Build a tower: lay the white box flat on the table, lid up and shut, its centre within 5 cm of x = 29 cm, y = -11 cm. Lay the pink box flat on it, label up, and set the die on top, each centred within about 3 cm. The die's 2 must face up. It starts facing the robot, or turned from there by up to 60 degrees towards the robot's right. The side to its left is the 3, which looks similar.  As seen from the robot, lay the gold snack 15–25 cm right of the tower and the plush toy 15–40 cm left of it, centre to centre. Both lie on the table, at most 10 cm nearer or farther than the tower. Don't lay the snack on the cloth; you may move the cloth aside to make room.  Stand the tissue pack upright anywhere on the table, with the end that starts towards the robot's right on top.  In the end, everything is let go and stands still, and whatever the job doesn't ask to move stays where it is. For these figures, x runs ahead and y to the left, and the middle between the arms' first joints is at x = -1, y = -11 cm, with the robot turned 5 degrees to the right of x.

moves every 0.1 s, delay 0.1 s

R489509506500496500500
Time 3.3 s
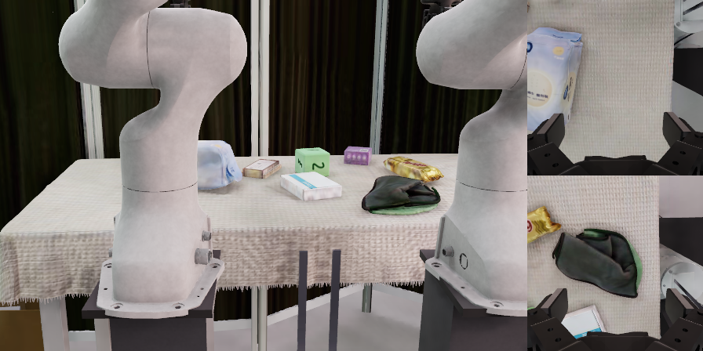C515 R585519535499600499501499400085e588434418 L461518536502600500503500400085e462434417

R479517512500492501500
R481516511499494501500
R484514511499495501500
R481513513500492501500
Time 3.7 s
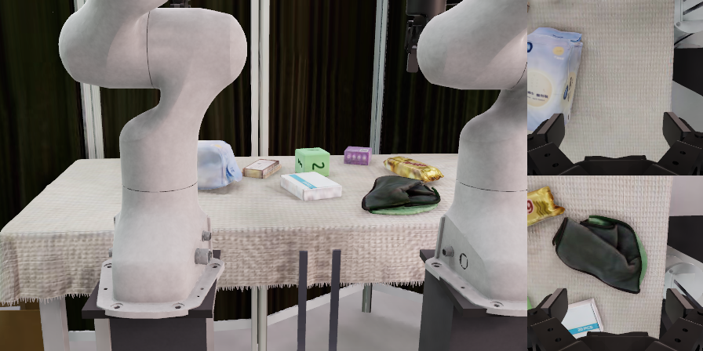C515 R579524539498600499510499401085e589431424 L461518536502600500503500400085e462434417

R473521516500490501500
R481517512499494501500
R484514512500494501500
R480514513500492501500
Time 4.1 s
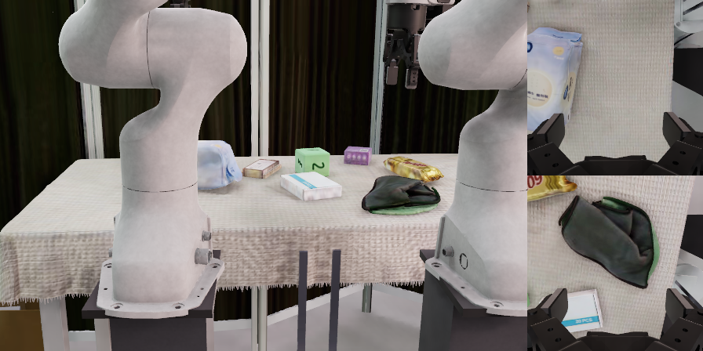C515 R571531544497600498521499402085e589428434 L461518536502600500503500400085e462434417

R472522516499491501500
R481517512499494501500
R483513513500494502500
R479514512500491502500
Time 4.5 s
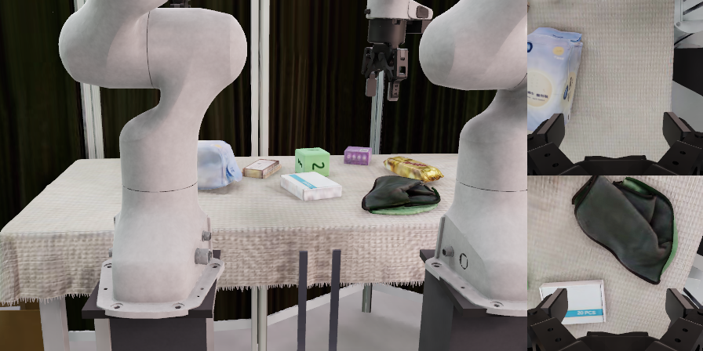C515 R562538549496600497532499405085e587426446 L461518536502600500503500400085e462434417

R472522515499491501500
R481517512499494500500
R483513512500494501500
R480514513500492502500
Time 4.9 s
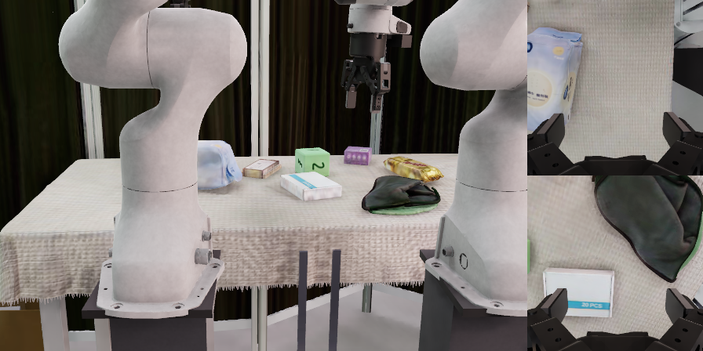C515 R553545554495600496543498410085e585426457 L461518536502600500503500400085e462434417

R472522516499491502500
R481518513499494501500
R483513512500494501500
R480514512500491501500
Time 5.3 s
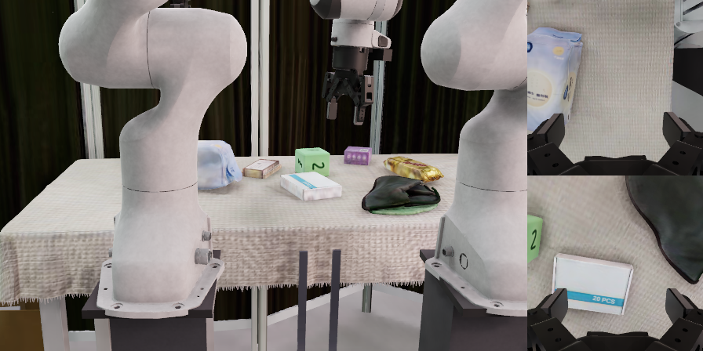C515 R545552560494600495553499415085e581427469 L461518536502600500503500400085e462434417

R473521515499491501500
R480518513499494501500
R487511511500495501500
R488508507500495501500
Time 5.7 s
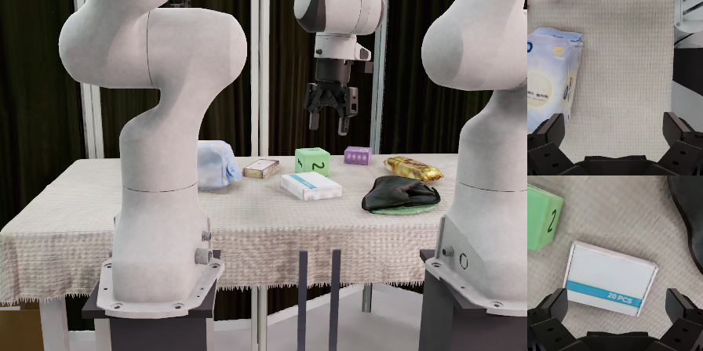C515 R536559564493600493562499422085e577430479 L461518536502600500503500400085e462434417

R486511507500495500500
R488511507500496500500
R492506506500497500500
R494504505
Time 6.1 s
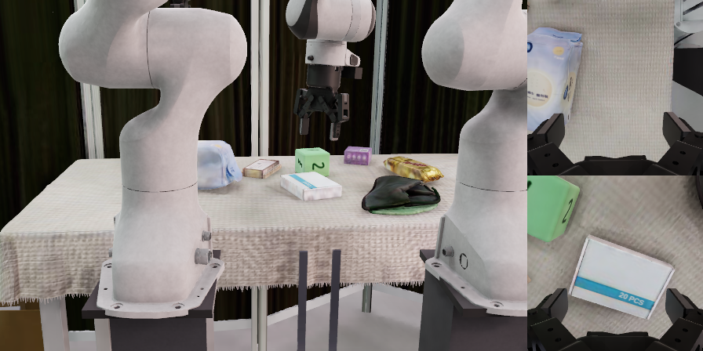C515 R531563567493600493567500426085e575432483 L461518536502600500503500400085e462434417

R495505504500498500500
R495506503500497500500
R494505503
R494504504500498500500
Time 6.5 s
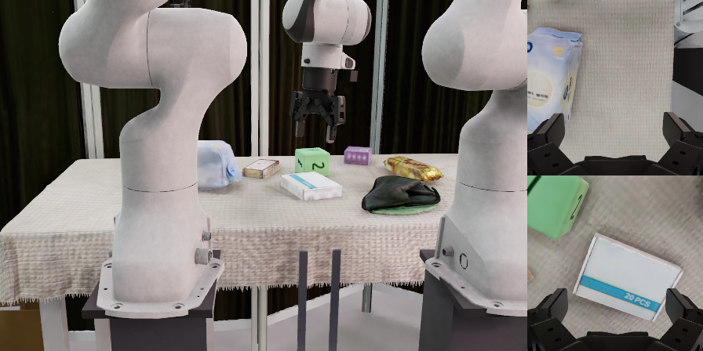C515 R529564568493599493569500428085e574433486 L461518536502600500503500400085e462434417

R496503504
R499503502
hold
hold
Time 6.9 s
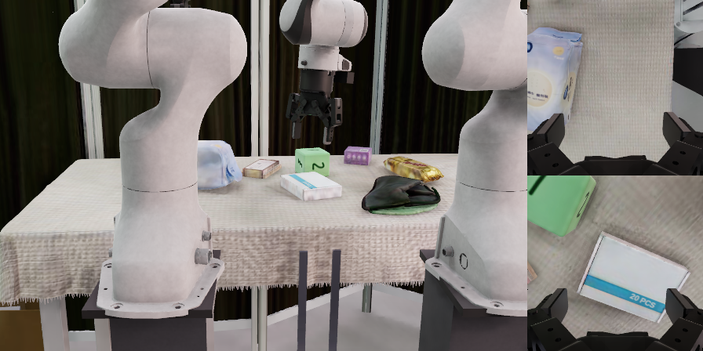C515 R528565569493599493570500429085e573434488 L461518536502600500503500400085e462434417

hold
R503509504501496499500
R505517508502493498500
R507528512504491497500
R508532514505489496500
R507527511504491497500
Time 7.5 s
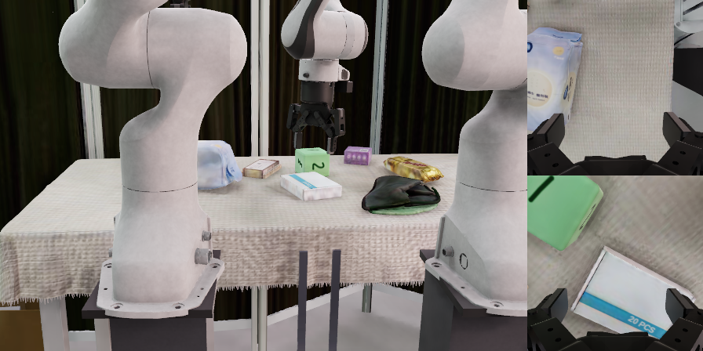C515 R530572572496600495577500436085e572436492 L461518536502600500503500400085e462434417

R503527507502494498500
R502528505502496499500
R500531503
R500529502
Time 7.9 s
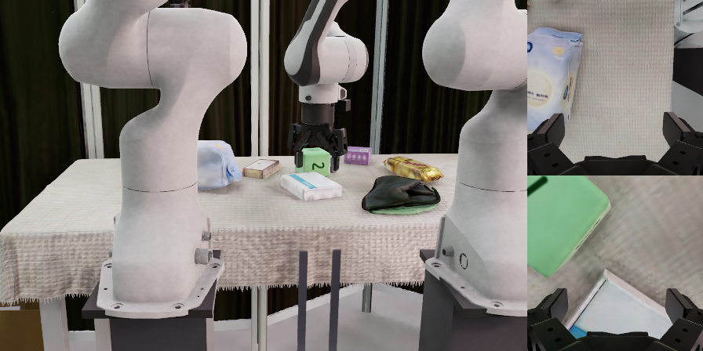C515 R532584575500600499583500444085e570442500 L461518536502600500503500400085e462434417

R496513492
R492502483
R490496472
R491498468
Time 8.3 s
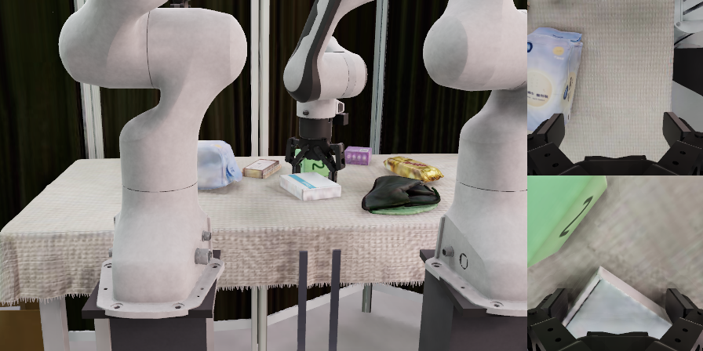C515 R530591570500600500583500444085e567444502 L461518536502600500503500400085e462434417

R492500467
R491500468
R490498468
R491498468
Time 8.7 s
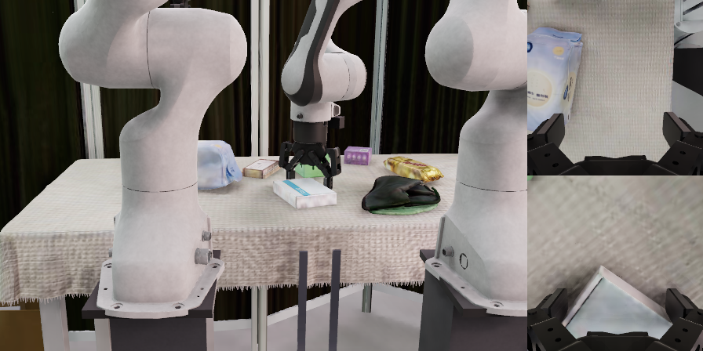C515 R526591557500600500583500444085e566441497 L461518536502600500503500400085e462434417

R491499469
R492500471
R493500475
R495499479
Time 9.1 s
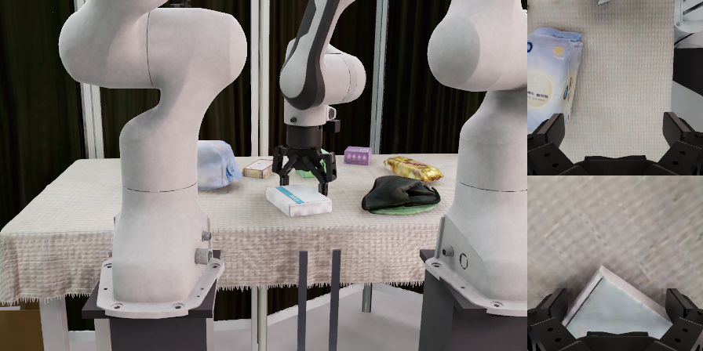C515 R522591544500600500583500444085e565438492 L461518536502600500503500400085e462434417

R497498489
R499499497
R502487503
R503475504
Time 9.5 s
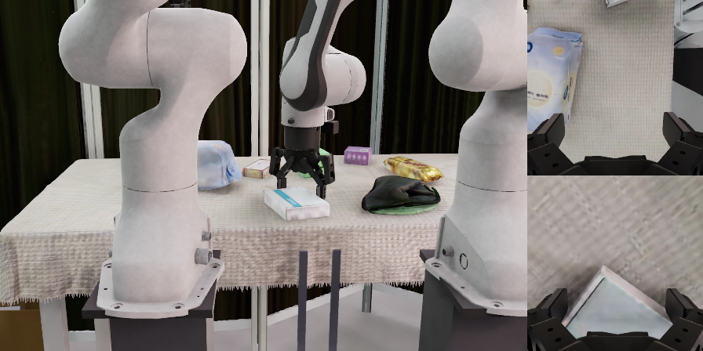C515 R521590540500600500583500444085e565437488 L461518536502600500503500400085e462434417

R503466504
R503468502
R502484500
R502496499
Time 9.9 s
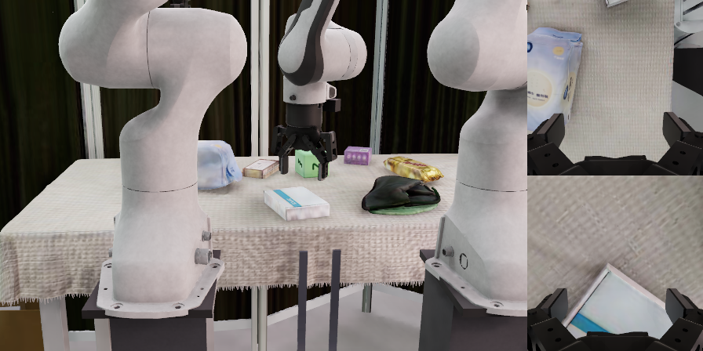C515 R522578542500600500583500444085e570432481 L461518536502600500503500400085e462434417

R500503498
hold
hold
hold
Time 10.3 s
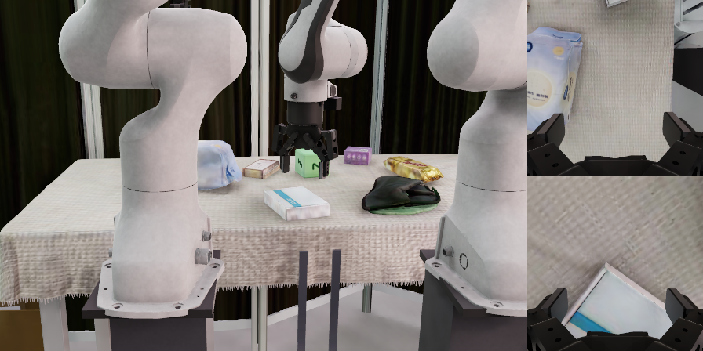C515 R522578542500600500583500444085e570432480 L461518536502600500503500400085e462434417

R508499502500496500460
R518499505500492500460
R530498508500488500460
R534497510500486500460
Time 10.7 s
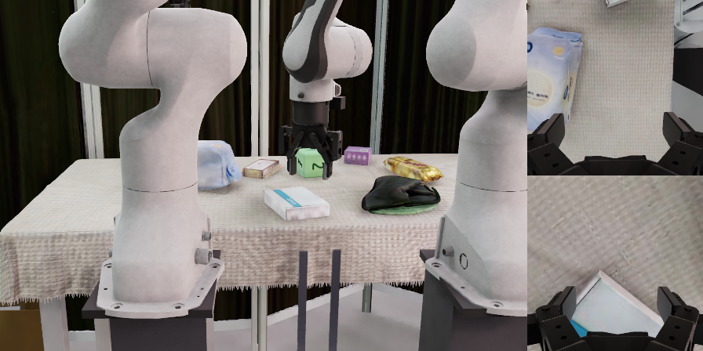C515 R527578544500600500588500452066e572431480 L461518536502600500503500400085e462434417

R527498508500489500460
R527499507500488500460
R529500507500485500460
R529499508500488500469
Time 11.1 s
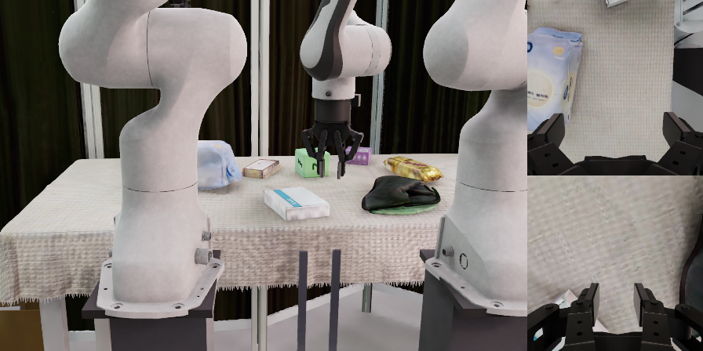C515 R539578547500600500596499470026e575430479 L461518536502600500503500400085e462434417

R528504508500489500479
R527510507500487501488
R520509505500492501500
R509519503
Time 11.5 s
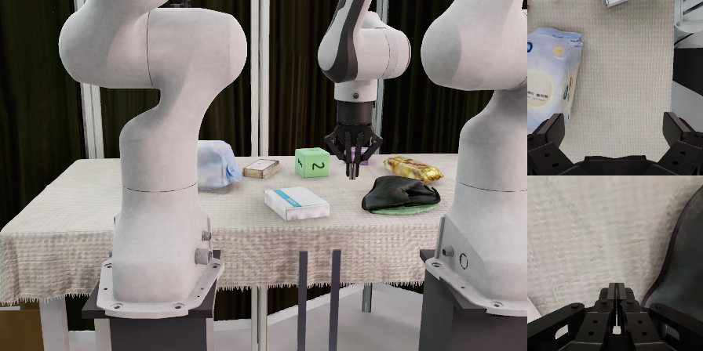C515 R549579550500600500599500487001e578430480 L461518536502600500503500400085e462434417

R495528499
R507524497
R522509497
R533494495
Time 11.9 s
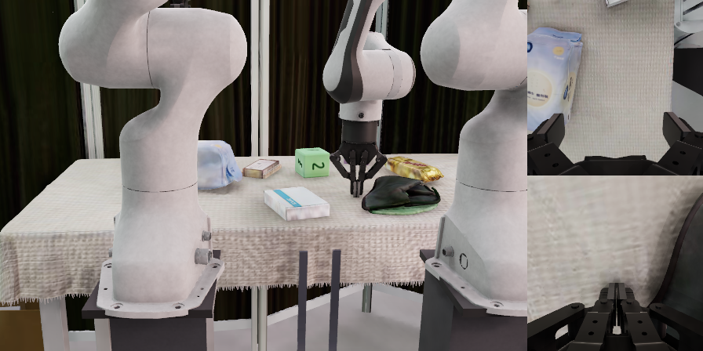C515 R552589550500600499599500488001e576435490 L461518536502600500503500400085e462434417

R536499490
R523501493
R523499495
R527498493
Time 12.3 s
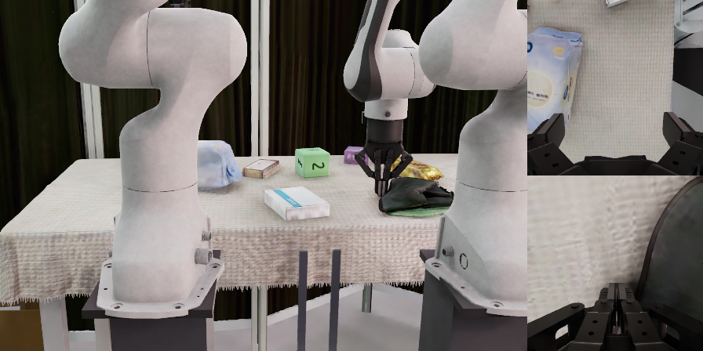C515 R565588547500600500599500488001e581433486 L461518536502600500503500400085e462434417

R523499493
R521499494
R521500494
R531499492
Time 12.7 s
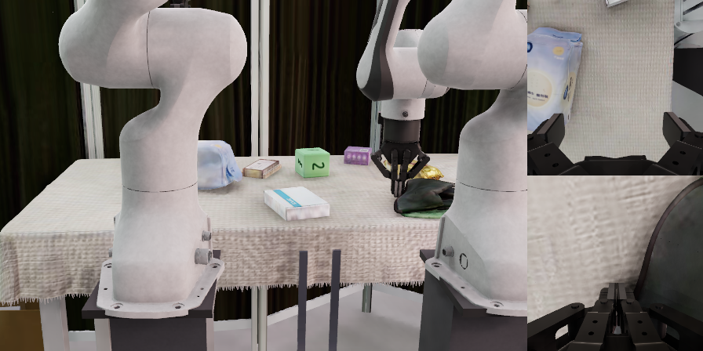C515 R573588545500600500599500488001e583432485 L461518536502600500503500400085e462434417

R531499492
R511486496
R498475500
R493466501
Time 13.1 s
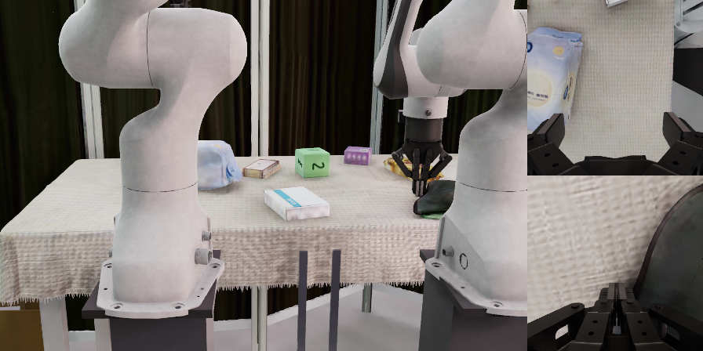C515 R584585543500600500599500488001e586430480 L461518536502600500503500400085e462434417

R494469499
R498484498
R498496498
R499503498
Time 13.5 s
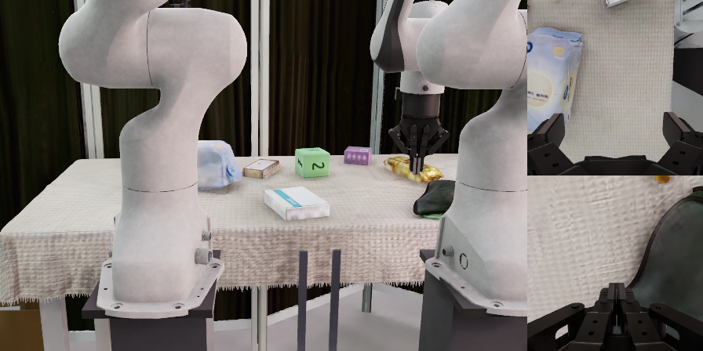C515 R582574544500600500599500488001e586427467 L461518536502600500503500400085e462434417

hold
hold
hold
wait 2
R503498511500497500540
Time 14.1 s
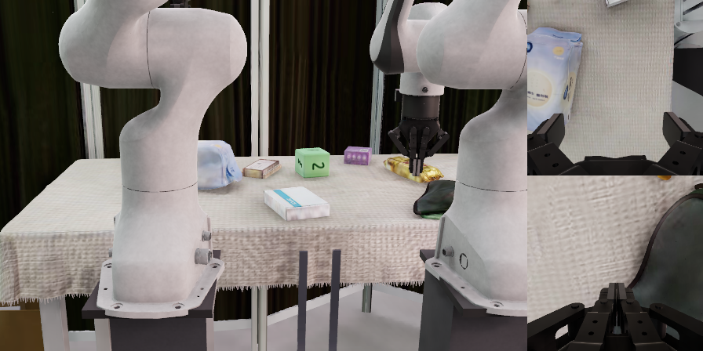C515 R582575543500600500599500488001e586427468 L461518536502600500503500400085e462434417

R505497522500493500540
R509496533499491500540
R510498535499491499540
R510497536499491499540
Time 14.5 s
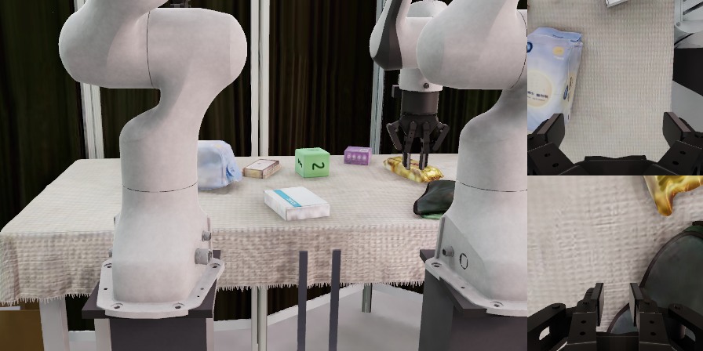C515 R584574553500600500600500498028e586428473 L461518536502600500503500400085e462434417

R506498521499495500540
R507498521499495500540
R507497526500491500533
R509496537500490500524
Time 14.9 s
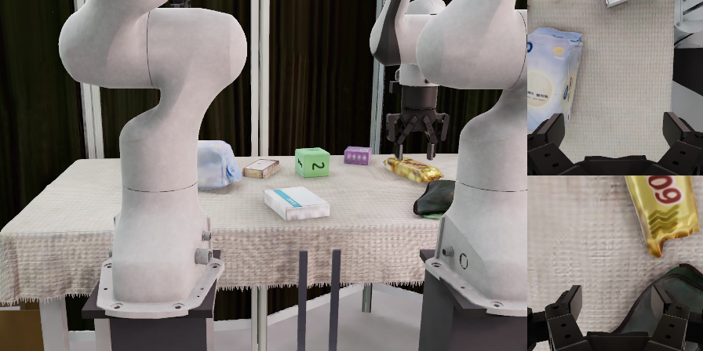C515 R586572563500600500600500509065e587430479 L461518536502600500503500400085e462434417

R508499524499495500515
R507499521499495500505
R506497526499492500500
R509496535499491500500
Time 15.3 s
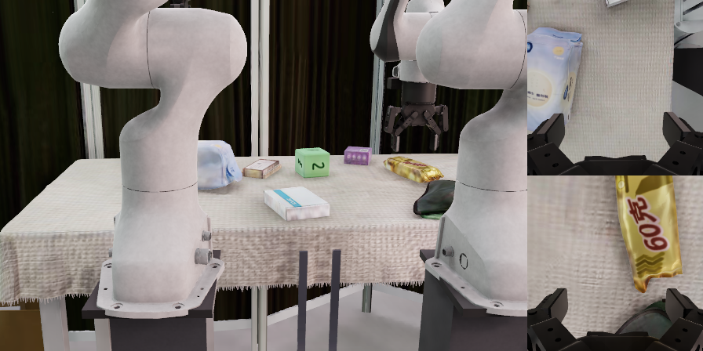C515 R589571574500600501598500519085e588432486 L461518536502600500503500400085e462434417

R508499523499494500500
R505500516500496500500
R503498514500495500500
R505498518500495500500
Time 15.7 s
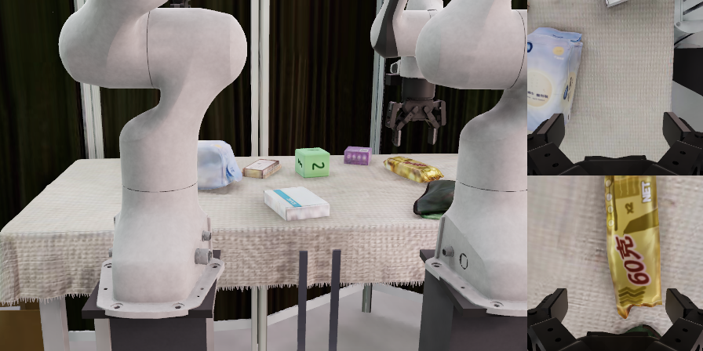C515 R591570584500600501596500528085e589435492 L461518536502600500503500400085e462434417

R506500514499497499500
R504500510499497499500
R502499509
R503499508499498500500
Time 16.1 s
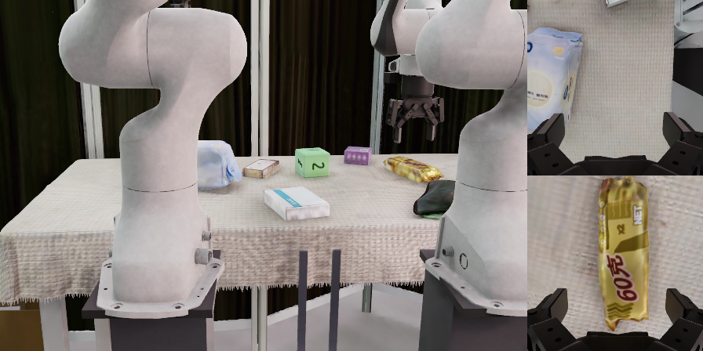C515 R592569589500600500595500532085e589437495 L461518536502600500503500400085e462434417

R504500507
R504501507500498500500
R503500508500497500500
R502500505
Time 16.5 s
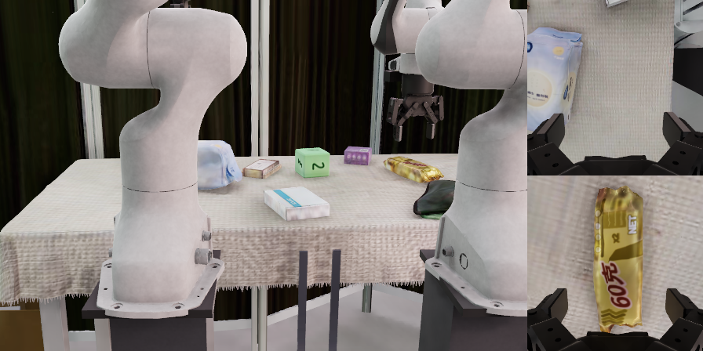C515 R593569592500600500594500534085e589437496 L461518536502600500503500400085e462434417

R502501502
hold
hold
hold
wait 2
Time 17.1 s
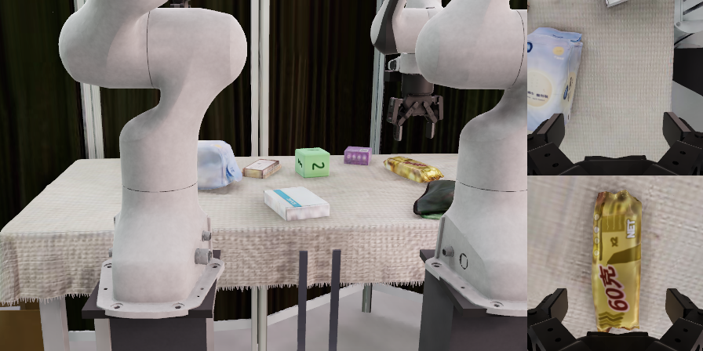C515 R593569593500600500593500536085e590438497 L461518536502600500503500400085e462434417

hold
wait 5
R500515499500499500500
R499530498500498500500
R499531499500498500500
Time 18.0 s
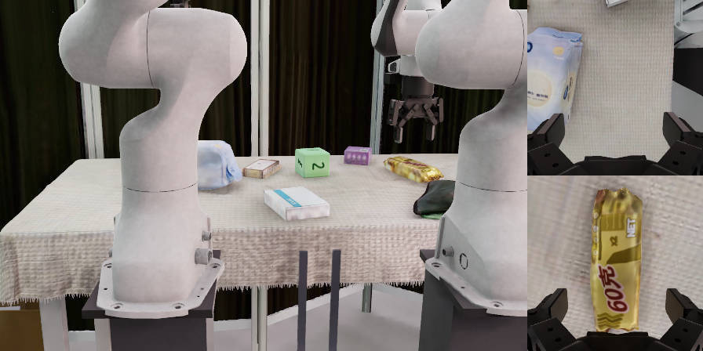C515 R593572593500600499593500537085e590439499 L461518536502600500503500400085e462434417

R500527500
R501523501
R500526501
R500525501
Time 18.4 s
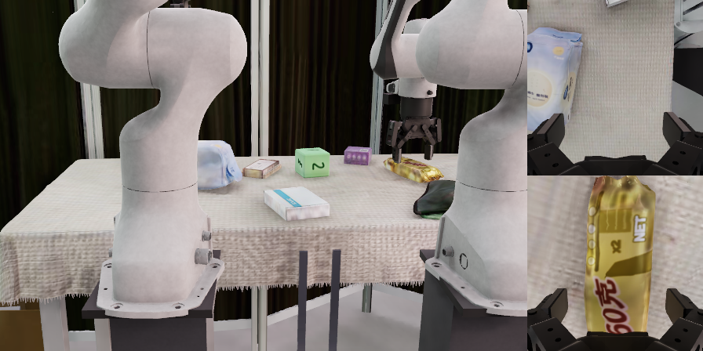C515 R593583592500600499592500538085e590443505 L461518536502600500503500400085e462434417

R500510502501499500460
R500500501501499500460
R500498500500500500460
R501499499500500500460
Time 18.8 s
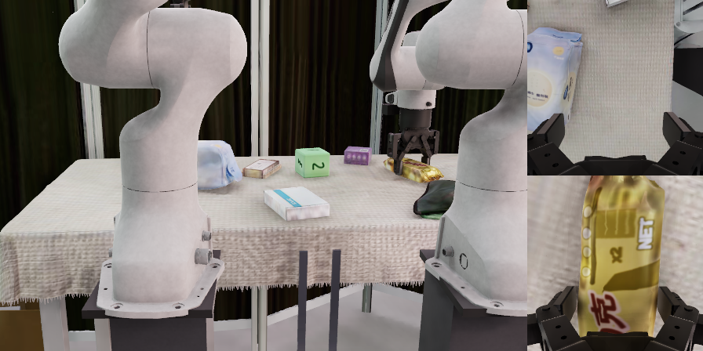C515 R593589593500600500592500539066e591447509 L461518536502600500503500400085e462434417

R500500499500500500460
R500500500500500500460
R500501500500500500460
R500501500500500500460
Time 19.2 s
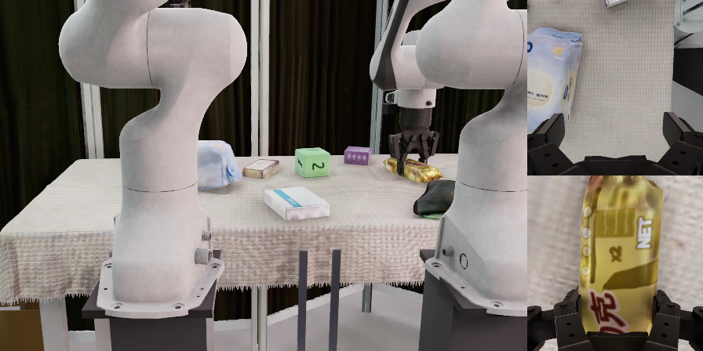C515 R593589593500600499592500539051e591446508 L461518536502600500503500400085e462434417

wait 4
R500478500
R500455500
R500460498
R500485496
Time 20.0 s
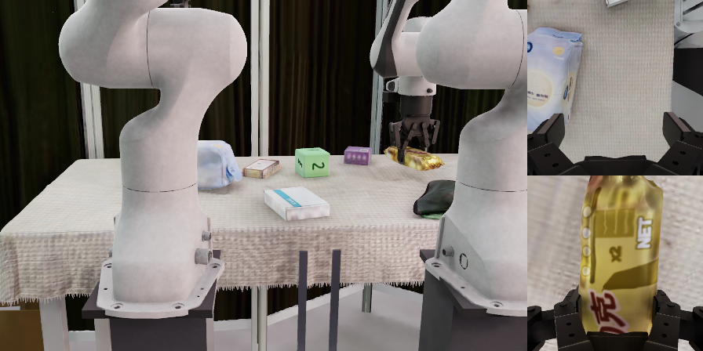C515 R593578593501600500592500539051e591443504 L461518536502600500503500400085e462434417

R500510497
R500505501
R500493502
R499496499
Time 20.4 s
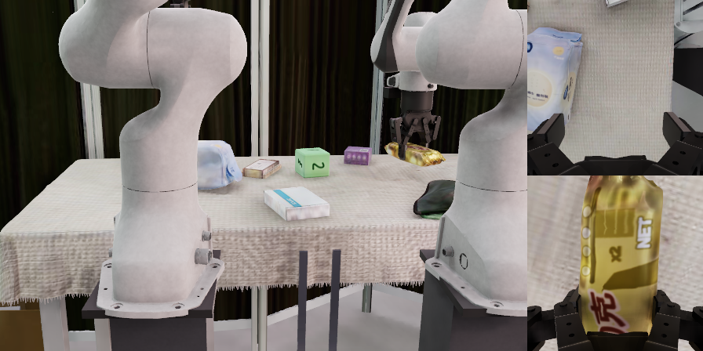C515 R593578593500600500592500539051e591442503 L461518536502600500503500400085e462434417

R499502498
R500502499
hold
hold
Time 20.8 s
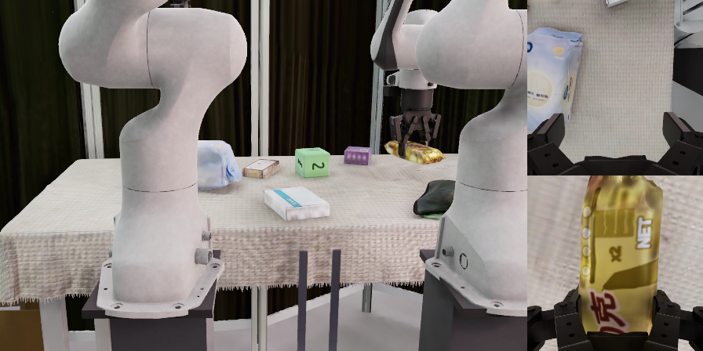C515 R593578593500600499592500539051e590441502 L461518536502600500503500400085e462434417

R494497490500502500490
R488494481500504500490
R482493471501506500490
R481496468501507500490
R482499467500507500490
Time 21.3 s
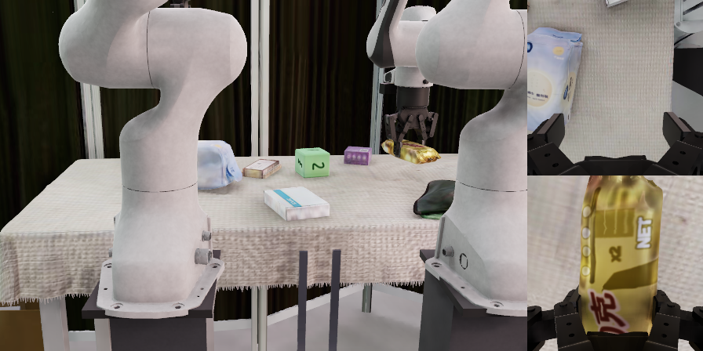C515 R588576585500600499595500533051e589438497 L461518536502600500503500400085e462434417

R488500479500505500490
R488498480501505500490
R486500475501507500490
R481500466500507500490
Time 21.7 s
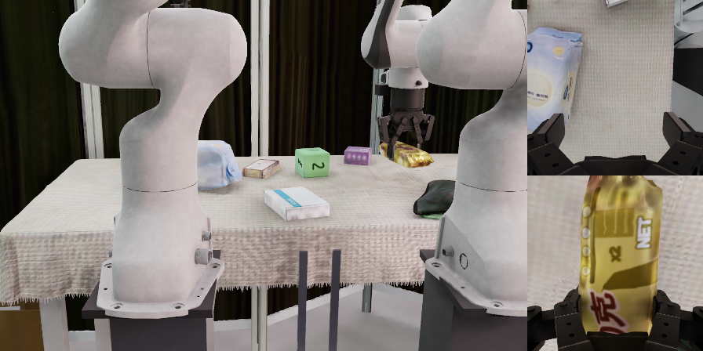C515 R583576575500600500597500524051e587434490 L461518536502600500503500400085e462434417

R486499478500504500490
R489499481500505500490
R487500476500507501490
R480500465501507500490
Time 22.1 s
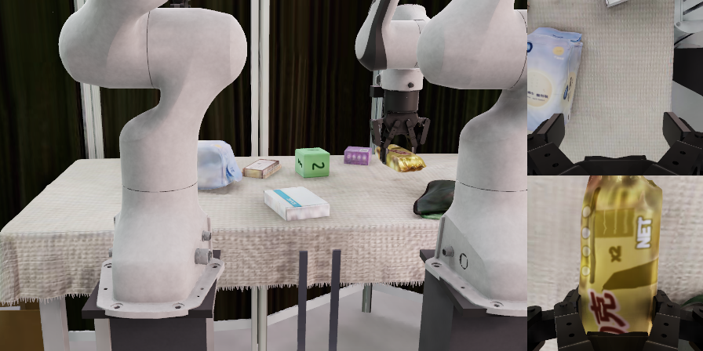C515 R578575567500600499599500517051e585432485 L461518536502600500503500400085e462434417

R486498478501504500490
R489500481501504500490
R488503477500507500490
R483503469500506500490
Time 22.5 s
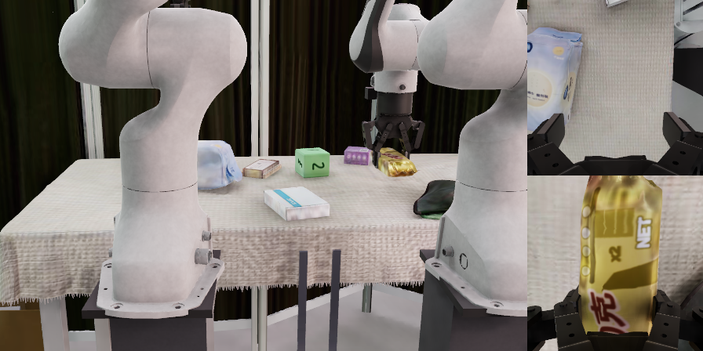C515 R571576555500600500600500508051e584429478 L461518536502600500503500400085e462434417

R482506471500506500490
R487509479500506500490
R490511481500504500490
R493506489
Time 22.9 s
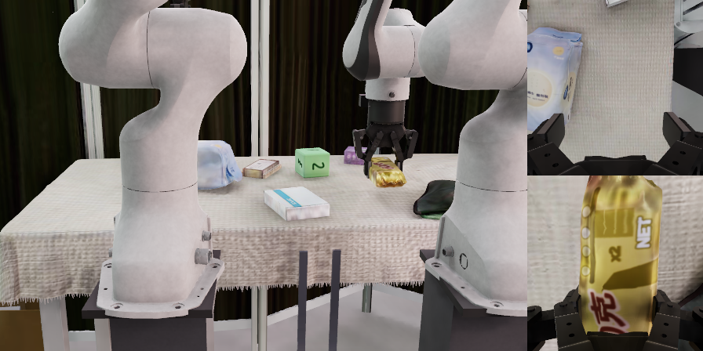C515 R564579544500600499600500500051e582428474 L461518536502600500503500400085e462434417

R498508497
R501511501
R501515500
R501511500
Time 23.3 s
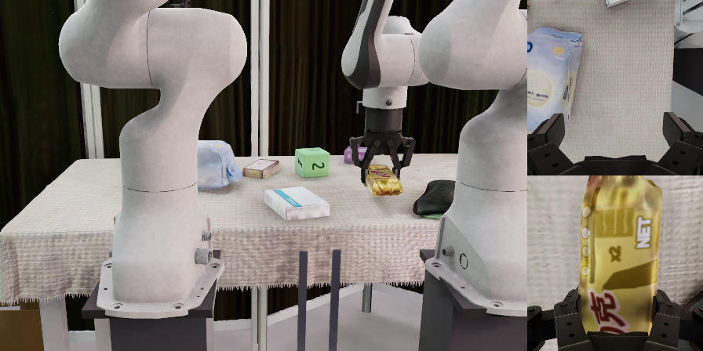C515 R563583542500600499600500499051e581429477 L461518536502600500503500400085e462434417

R500506501
R500506501
R500508500
R501509500
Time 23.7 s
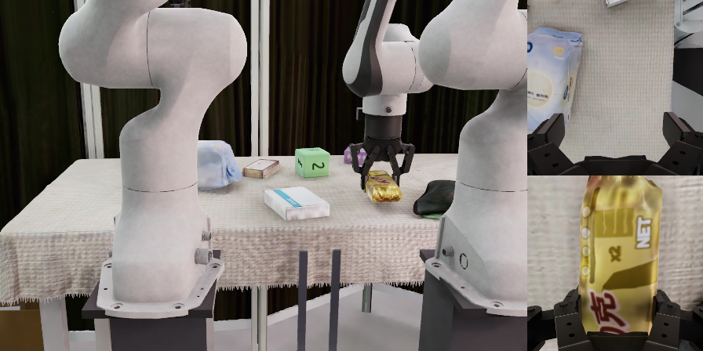C515 R563586542500600500600500499051e581430481 L461518536502600500503500400085e462434417

R501507500
R500504500
hold
R500500500501501500526
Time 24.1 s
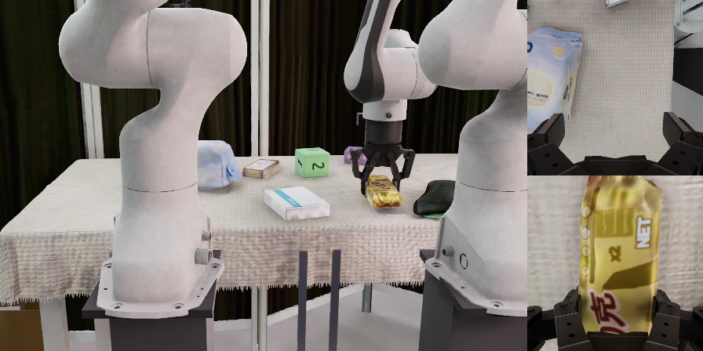C515 R563588542500600500600500499051e581432484 L461518536502600500503500400085e462434417

R500500500501501500526
R500500499500500500526
R500500499500500500518
R500500499500500500509
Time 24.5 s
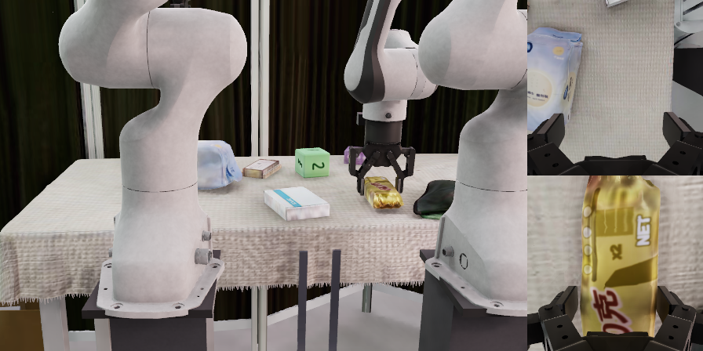C515 R563588543500600500600500498072e581431484 L461518536502600500503500400085e462434417

hold
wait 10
R499486501499501500500
R497471501499502501500
R490462503497505503460
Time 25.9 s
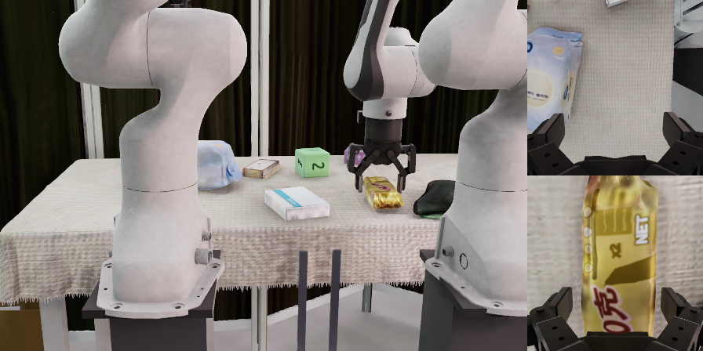C515 R563587542500600500600500497077e581431483 L461518536502600500503500400085e462434417

R484466503496509504460
R483474504495509505460
R478478507494512506460
R474481507493515508460
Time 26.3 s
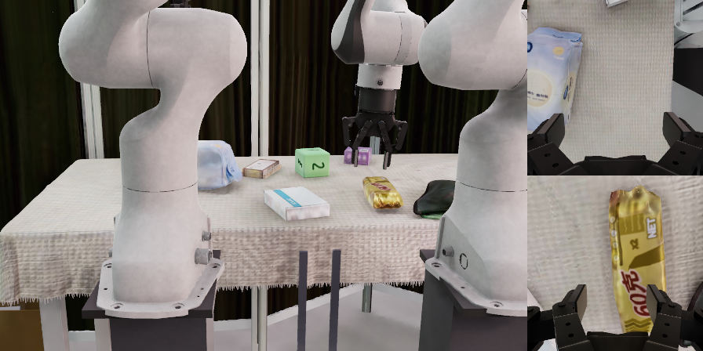C515 R558572544494600496599505486053e581427468 L461518536502600500503500400085e462434417

R470487509493516508460
R471492509493516508467
R472497509493516508477
R471498509493516509487
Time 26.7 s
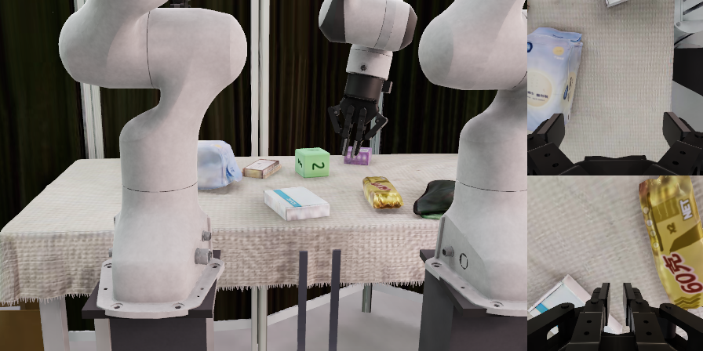C515 R547566547481598490591514462013e581427469 L461518536502600500503500400085e462434417

R471500509493516509500
R471500509493516508500
R471501510493516508500
R471500509493516508500
